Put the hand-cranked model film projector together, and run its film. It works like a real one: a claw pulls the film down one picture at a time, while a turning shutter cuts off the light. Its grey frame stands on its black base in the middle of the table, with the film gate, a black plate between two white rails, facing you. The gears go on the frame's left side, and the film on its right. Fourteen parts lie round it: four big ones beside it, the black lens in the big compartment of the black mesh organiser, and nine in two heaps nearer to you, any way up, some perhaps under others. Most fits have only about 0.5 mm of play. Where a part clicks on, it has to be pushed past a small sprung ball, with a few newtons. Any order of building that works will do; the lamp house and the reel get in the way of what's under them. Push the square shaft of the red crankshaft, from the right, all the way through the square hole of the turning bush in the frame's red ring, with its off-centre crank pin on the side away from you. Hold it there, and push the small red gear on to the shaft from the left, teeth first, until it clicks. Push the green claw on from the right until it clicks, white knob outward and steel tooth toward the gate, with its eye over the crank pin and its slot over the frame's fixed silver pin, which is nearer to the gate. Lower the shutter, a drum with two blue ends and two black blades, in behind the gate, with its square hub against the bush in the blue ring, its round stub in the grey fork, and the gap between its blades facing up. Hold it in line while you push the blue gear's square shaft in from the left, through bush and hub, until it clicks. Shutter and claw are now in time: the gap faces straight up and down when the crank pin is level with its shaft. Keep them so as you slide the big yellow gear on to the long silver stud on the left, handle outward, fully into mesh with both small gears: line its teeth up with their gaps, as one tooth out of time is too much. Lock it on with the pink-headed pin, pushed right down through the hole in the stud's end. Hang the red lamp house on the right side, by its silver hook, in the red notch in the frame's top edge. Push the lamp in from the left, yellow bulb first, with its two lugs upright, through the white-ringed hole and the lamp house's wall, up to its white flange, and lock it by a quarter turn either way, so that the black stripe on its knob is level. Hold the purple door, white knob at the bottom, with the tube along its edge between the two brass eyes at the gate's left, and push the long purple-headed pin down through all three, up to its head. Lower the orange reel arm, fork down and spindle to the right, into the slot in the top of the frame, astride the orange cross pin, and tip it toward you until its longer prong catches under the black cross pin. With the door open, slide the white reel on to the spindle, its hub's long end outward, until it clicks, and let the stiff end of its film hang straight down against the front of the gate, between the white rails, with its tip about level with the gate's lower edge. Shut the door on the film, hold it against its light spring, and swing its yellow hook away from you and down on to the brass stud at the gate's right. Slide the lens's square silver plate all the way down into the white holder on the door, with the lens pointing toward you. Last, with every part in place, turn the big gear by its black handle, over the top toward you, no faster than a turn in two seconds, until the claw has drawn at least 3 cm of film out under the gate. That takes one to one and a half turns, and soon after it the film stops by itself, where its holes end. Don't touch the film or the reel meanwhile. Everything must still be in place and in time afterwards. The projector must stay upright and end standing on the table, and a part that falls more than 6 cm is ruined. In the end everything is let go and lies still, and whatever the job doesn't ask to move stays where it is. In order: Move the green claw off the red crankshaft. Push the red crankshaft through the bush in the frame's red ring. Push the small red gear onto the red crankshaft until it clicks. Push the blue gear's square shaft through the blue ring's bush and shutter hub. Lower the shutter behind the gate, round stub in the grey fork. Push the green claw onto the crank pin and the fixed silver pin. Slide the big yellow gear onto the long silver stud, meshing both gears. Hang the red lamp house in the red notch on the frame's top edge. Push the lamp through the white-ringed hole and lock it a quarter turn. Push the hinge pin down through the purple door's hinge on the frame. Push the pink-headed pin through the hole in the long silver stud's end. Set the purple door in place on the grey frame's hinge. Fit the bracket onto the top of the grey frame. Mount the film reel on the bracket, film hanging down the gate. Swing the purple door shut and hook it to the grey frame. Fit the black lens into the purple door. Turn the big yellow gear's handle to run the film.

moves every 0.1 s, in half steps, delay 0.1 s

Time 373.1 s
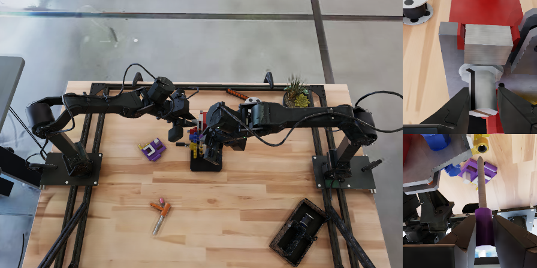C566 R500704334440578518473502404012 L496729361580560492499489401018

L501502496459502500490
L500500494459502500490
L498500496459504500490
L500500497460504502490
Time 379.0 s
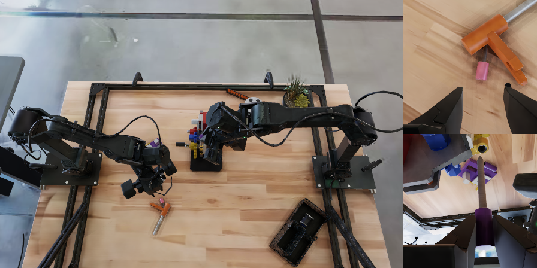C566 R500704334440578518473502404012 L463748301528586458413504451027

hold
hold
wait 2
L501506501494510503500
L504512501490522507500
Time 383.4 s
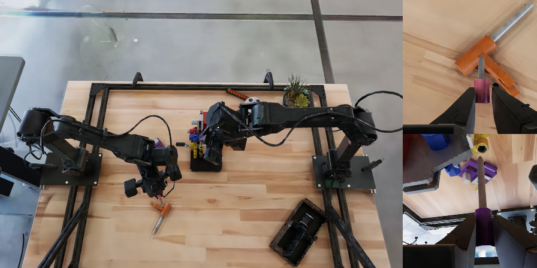C566 R500704334440578518473502404012 L465745298520586453406504467010

L503488549549528464491
L502484557555530464491
L504478561559530465491
L501474561558530469491
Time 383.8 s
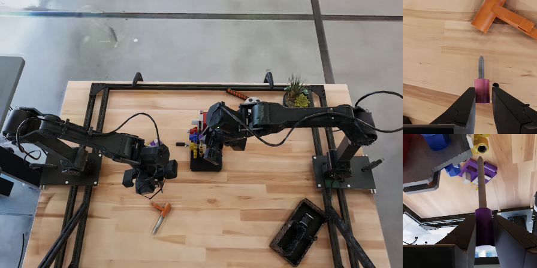C566 R500704334440578518473502404012 L466743308534591477406534494010

L501470558557526474491
L498472550549520480491
L497478538538514486491
L498486526524508492491
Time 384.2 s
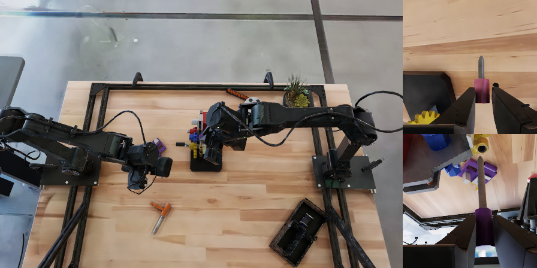C566 R500704334440578518473502404012 L466737319547588501415546525010

L499494510510504495491
hold
hold
hold
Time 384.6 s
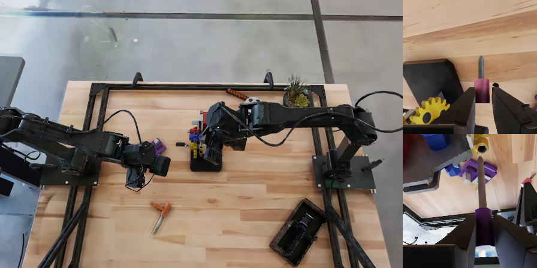C566 R500704334440578518473502404012 L466736321550586506417546531010

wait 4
L506498503503502500491
L518496513514506497491
L534494528532510492491
L547492541546514488491
L554488547556514489491
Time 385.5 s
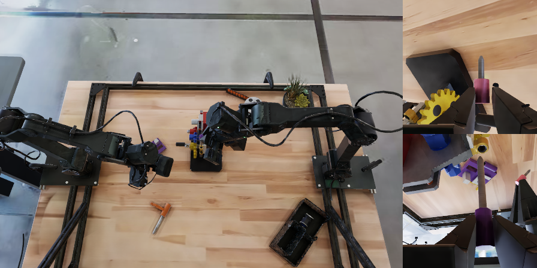C566 R500704334440578518473502404012 L471736326555582517422543545010

L556482551560514490491
L552480556565512494491
L545478552562508497491
L536478547559504500491
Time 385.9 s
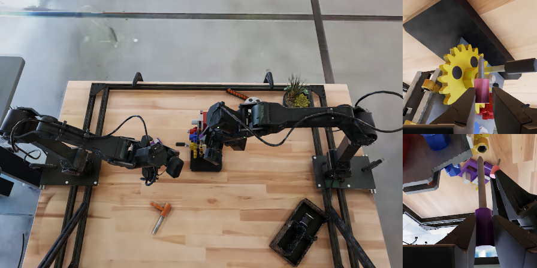C566 R500704334440578518473502404012 L482732336561566543430521568010

L527480539550500502491
L518486530538500505491
L511492518523498505491
L505496507510498501491
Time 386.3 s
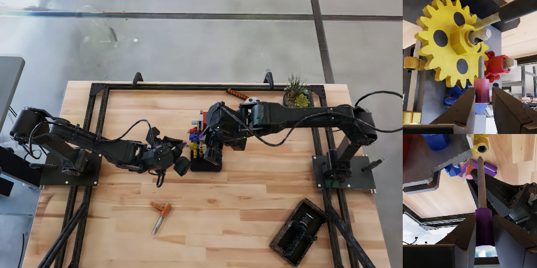C566 R500704334440578518473502404012 L486730342561555557431502572010

hold
hold
hold
hold
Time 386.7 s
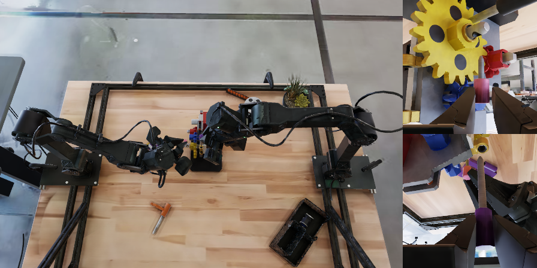C566 R500704334440578518473502404012 L486729343561553559430500572010

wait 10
L503506500500502500491
L506512503
L507518501500504500491
L506516500
L504512498
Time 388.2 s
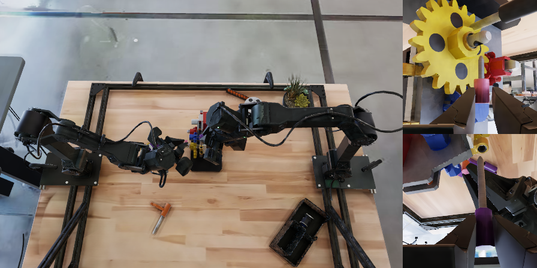C566 R500704334440578518473502404012 L487732343562553558432500573010

L501508501
L500510500
L500508500
L500508500
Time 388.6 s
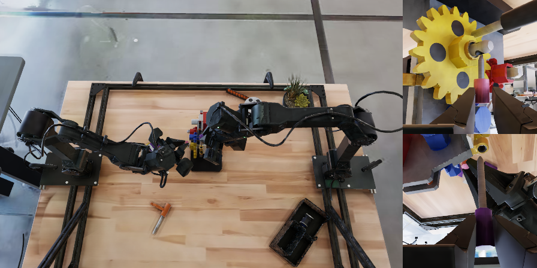C566 R500704334440578518473502404012 L488734343562553558432500573010

L501510499
L501508499
L500506500
hold
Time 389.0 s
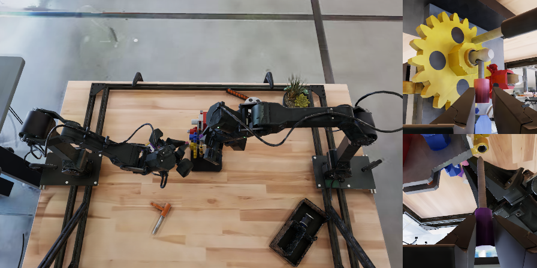C566 R500704334440578518473502404012 L488735343562553558432500573010

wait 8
L500504500500502503491
L501506501502502504491
L503510500
L503510500
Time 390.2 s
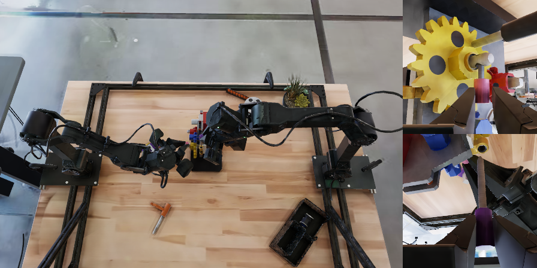C566 R500704334440578518473502404012 L488736343562554557432499574010

L500508500
L500506500
L499508501
L500508500
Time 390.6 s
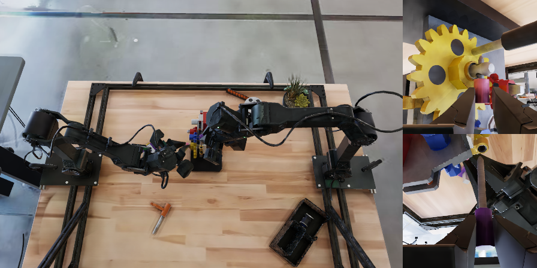C566 R500704334440578518473502404012 L488738343562554557433499574010

L501504501
hold
hold
hold
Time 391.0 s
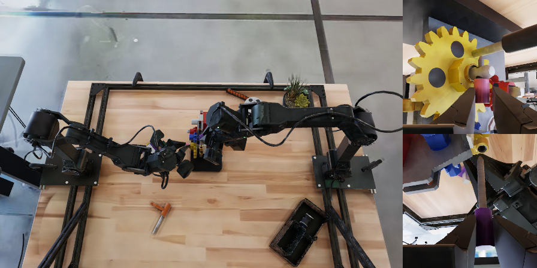C566 R500704334440578518473502404012 L488738343562554558432499574010

hold
hold
L500502500500500503514
L500502500500500503510
L500500500500500500507
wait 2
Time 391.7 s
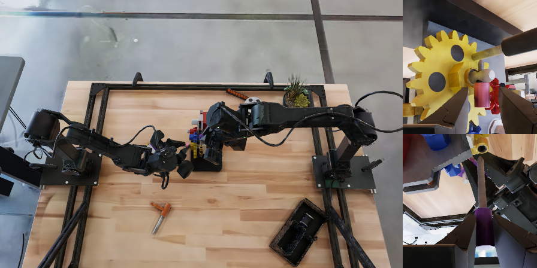C566 R500704334440578518473502404012 L488739343561554557433498574019

hold
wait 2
L493492493
L484488485
L468484484497500506500
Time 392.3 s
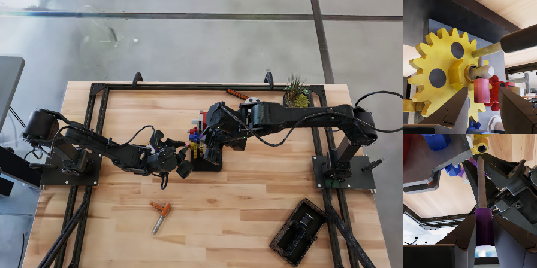C566 R500704334440578518473502404012 L487737342562554557433498574019

L458484489495500509500
L447496508492502517500
L439508525488502522500
L445514528488502522500
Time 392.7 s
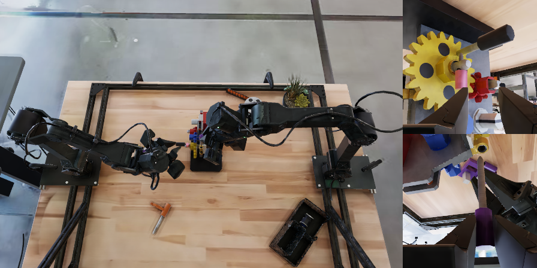C566 R500704334440578518473502404012 L478735342557561555433496574019

L443514521487502520500
L438512517485502522500
L438514514484502520500
L462508509491502510500
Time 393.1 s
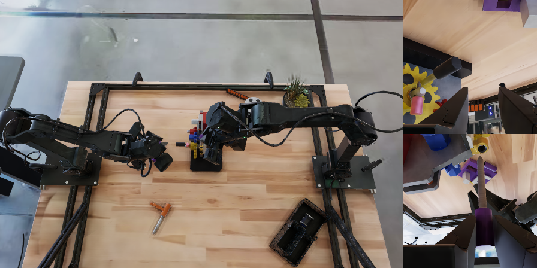C566 R500704334440578518473502404012 L464737346546576547434494575019

L469508504492502509500
L469508501492500509500
L468508503492500509500
L473506500492500506500
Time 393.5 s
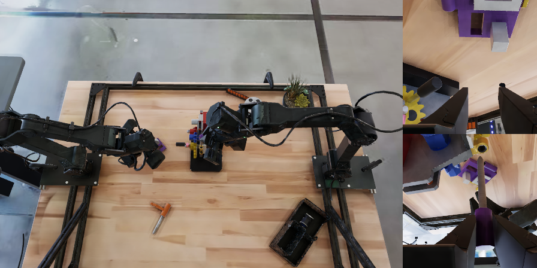C566 R500704334440578518473502404012 L458739347542580542435495576019

L480504501495500506500
L483504501496500504500
L486504501496500504500
L487504499
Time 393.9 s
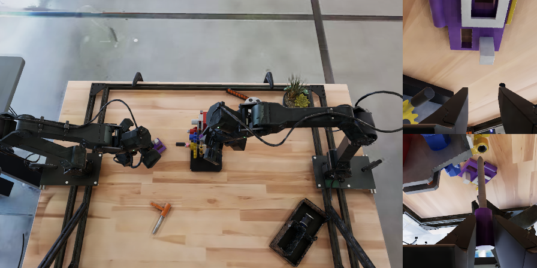C566 R500704334440578518473502404012 L455739347539583539435495575019

L490502499497500503500
L490502499
L490504499496502502500
L492502500
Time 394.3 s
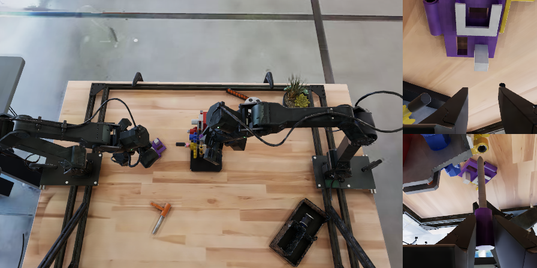C566 R500704334440578518473502404012 L453739347538584538435495576019

L497502500
L499502499
hold
hold
L509518508500498503511
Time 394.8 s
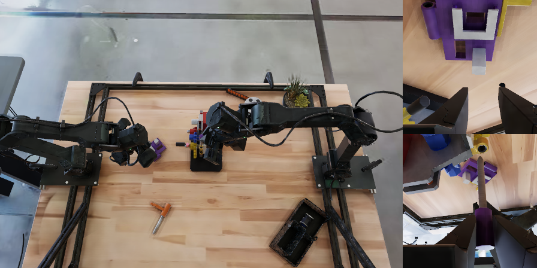C566 R500704334440578518473502404012 L452740347538585537436496576019

L518534516502498507511
L521542519502500504507
L518540516
L513532512501500501500
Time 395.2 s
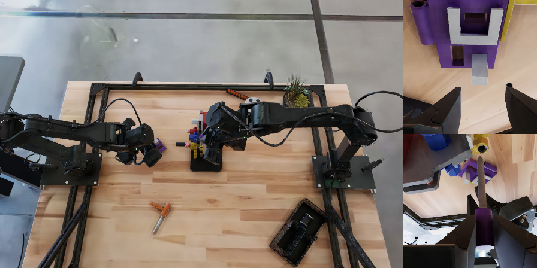C566 R500704334440578518473502404012 L455746350535586538435494576029

L510526509
L506516505
L505514507
L507512507
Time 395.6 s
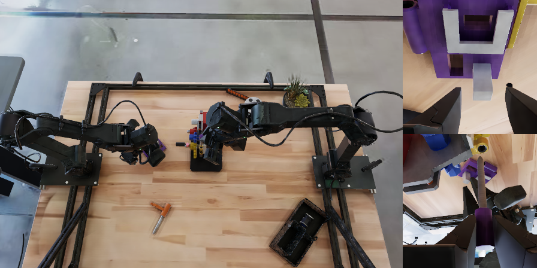C566 R500704334440578518473502404012 L457751351535586538435493575029

L506514505
L503508503
L503506503
L502508504
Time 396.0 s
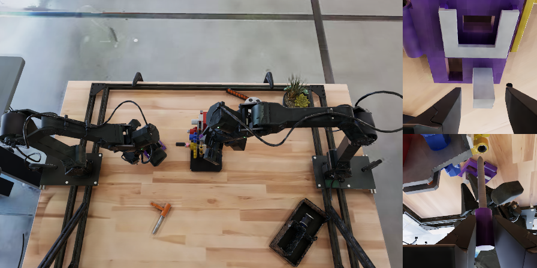C566 R500704334440578518473502404012 L458752352535586538435493575029

L503508503
L504508504
L503508503
L503504500
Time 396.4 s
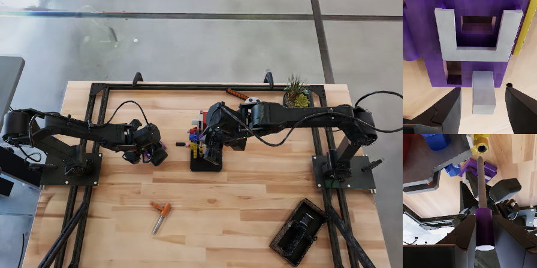C566 R500704334440578518473502404012 L458754353535586538435493575029

hold
hold
hold
hold
L500500500500500500471
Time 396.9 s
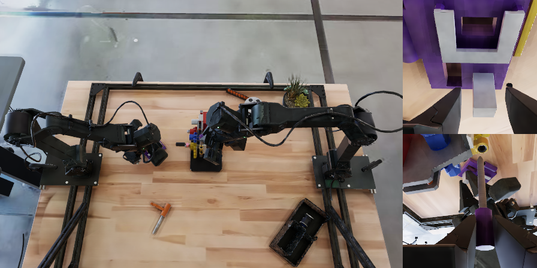C566 R500704334440578518473502404012 L458754353535586538435493576029

L500500500500500500471
L500500500500500500482
L500500500500500500487
L500500500500500500487
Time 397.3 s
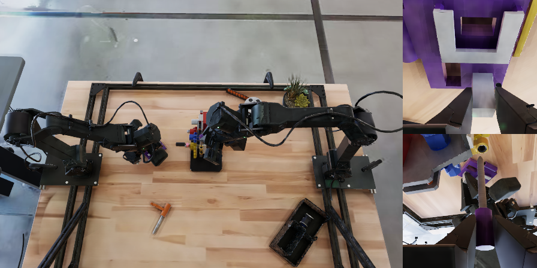C566 R500704334440578518473502404012 L458754353535586538435493576014

L500500500500500500487
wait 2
L500488500
L500478500
L500442500
L497416500
L500440500
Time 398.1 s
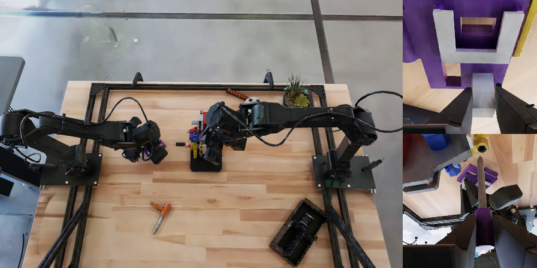C566 R500704334440578518473502404012 L458745353534586538435493576014

L497482500
hold
hold
hold
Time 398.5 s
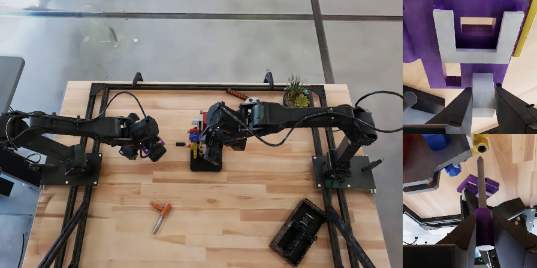C566 R500704334440578518473502404012 L458742353535586538435493576014

hold
L508494491495486493490
L513490482491472486490
L515490478487464482490
L515490478487464482490
L515490478488466481490
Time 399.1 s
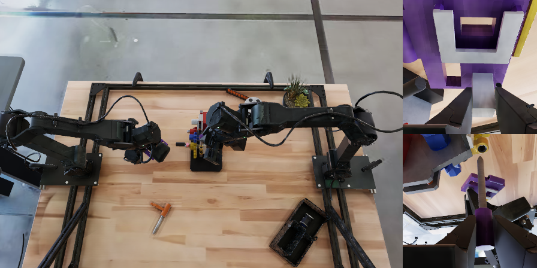C566 R500704334440578518473502404012 L461740349535585540420505560014

L513490477488466481490
L512490478488466481490
L513490477489466479490
L513490477488466478490
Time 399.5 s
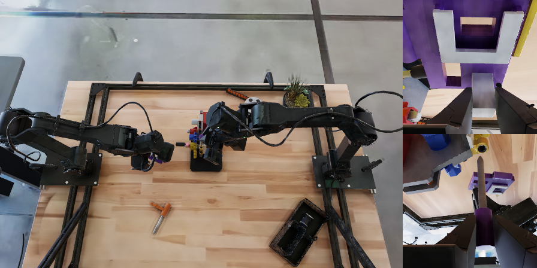C566 R500704334440578518473502404012 L464738345537583543410520539014

L512488475488466478490
L512488475486468477490
L510488474486468477490
L510488474486468477490
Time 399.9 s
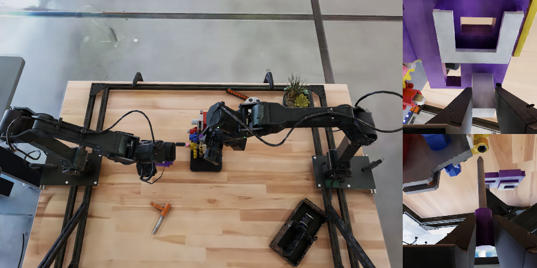C566 R500704334440578518473502404012 L466736340539580546408536516014

L513486474486468477490
L512488473486470477490
L512486473488470475490
L509488473486470474490
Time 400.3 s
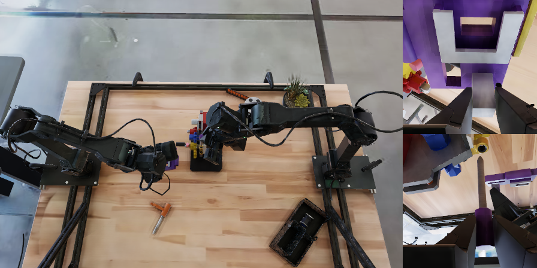C566 R500704334440578518473502404012 L468734335542577548413550495014

L507486471485472475490
L507486471483472474490
L510486471485472472490
L513490474485472472490
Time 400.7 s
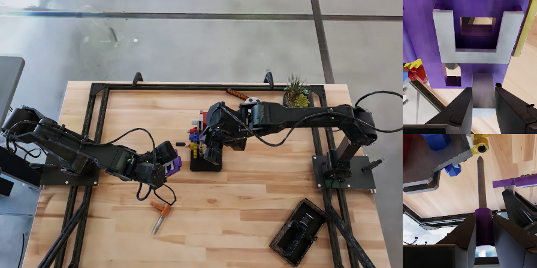C566 R500704334440578518473502404012 L470731329545574550427563473014

L515490475483474474490
L519494479481474474490
L522494482482474472490
L529500486482474472490
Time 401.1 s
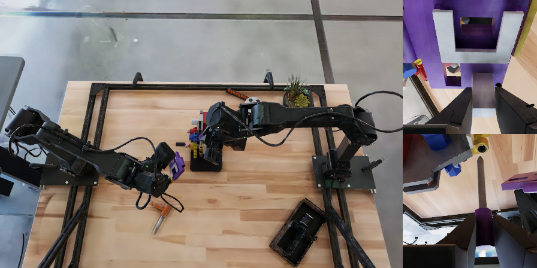C566 R500704334440578518473502404012 L474730325550570551449571452014

L532502489482474472490
L534504490481476474490
L535504491481476474490
L534506493481476474490
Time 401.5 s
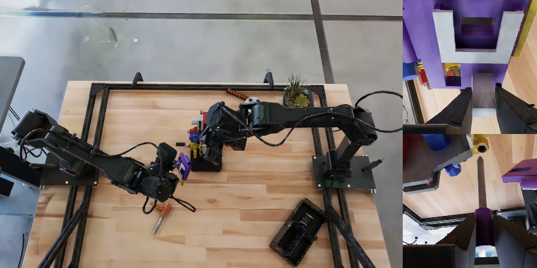C566 R500704334440578518473502404012 L480730322553567551469572438014

L534506493479474473490
L534506493479476473490
L535504491479476473490
L534506493479476473490
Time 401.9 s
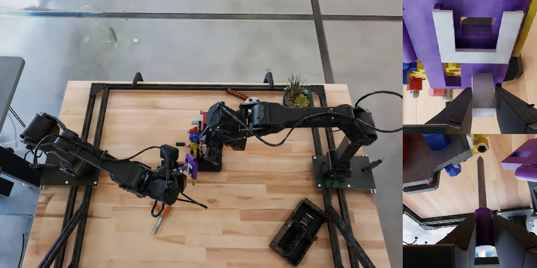C566 R500704334440578518473502404012 L487732321557564552494566425014

L532506494479476473490
L531510493479478473490
L531510490479478473490
L529508492478478474490
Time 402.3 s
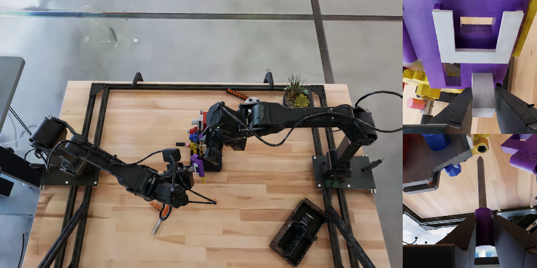C566 R500704334440578518473502404012 L493734319560560553518554418014

L529508495476478473490
L529512495478478474490
L529512495479478473490
L527510495478480471490
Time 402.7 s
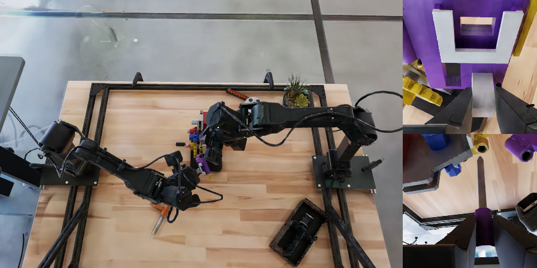C566 R500704334440578518473502404012 L499736318562557554540536416014

L527512495476480473490
L517508496487488485490
L514506497488490486490
L515506498487488485490
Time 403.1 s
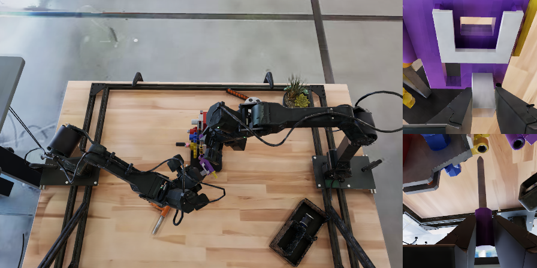C566 R500704334440578518473502404012 L503738317564554555554518418014

L515508498485488484490
L510504498491492489490
L506504503495494493490
L506504508495494493490
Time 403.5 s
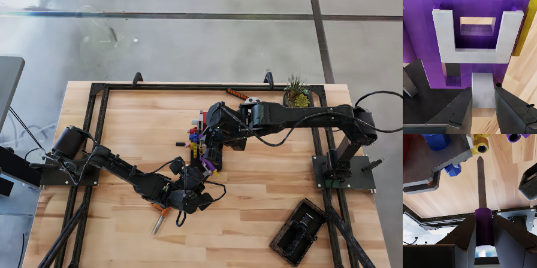C566 R500704334440578518473502404012 L505739317565552555561507421014

L507502507494494492490
L506502508494496492490
L506504508494496495490
L505504507496496496490
